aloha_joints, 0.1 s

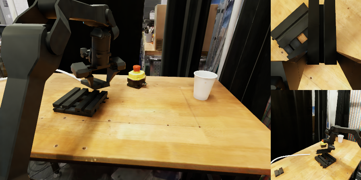R joints 1 124 119 -76 -12 -49, 452 41 88, 15 21 -97, 77 -64 -2, 59. Camera -53 -216 325, 88 20 -43, 22 -97 1
[0.012, 2.166, 2.081, -1.333, -0.209, -0.850, 0.69]

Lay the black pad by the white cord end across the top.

[-0.003, 2.185, 2.098, -1.385, -0.269, -1.083, 0.22]
